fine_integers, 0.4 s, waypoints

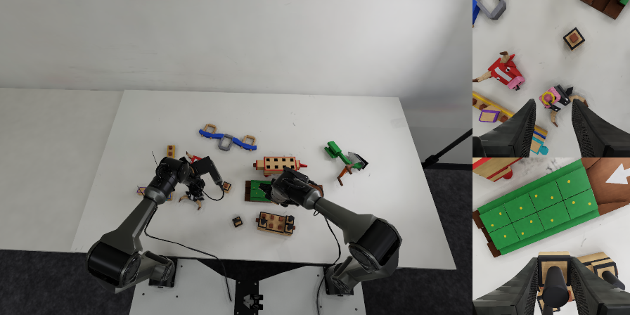R 245 -92 106, 16 -2 -99, -40 -92 -5, 31. L 281 190 165, 29 -13 -95, -85 -49 -19, 36. Camera -81 34 996, 48 3 -88, 4 -100 -1
24520,-9223,10595,-30492,6354,-2585,3081,28139,19045,16537,-26361,15630,-4954,3555

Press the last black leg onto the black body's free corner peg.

20799,-4944,10121,-31178,2860,-2316,0,28157,19073,16549,-26358,15630,-4954,3436
